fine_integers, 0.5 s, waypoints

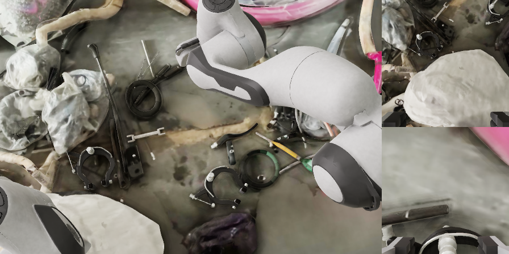R 715 -106 48, 0 -1 -100, 1 -100 1, 59. L 430 367 314, 0 0 -100, -86 -50 0, 77. Camera 284 145 1176, 23 -10 -97, -40 -92 0
71463,-10585,4825,31318,178,62,5863,42975,36663,31362,27216,-15674,95,7724

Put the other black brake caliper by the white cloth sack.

71430,-10577,4808,31323,173,32,0,42976,36660,31345,27210,-15679,93,7798
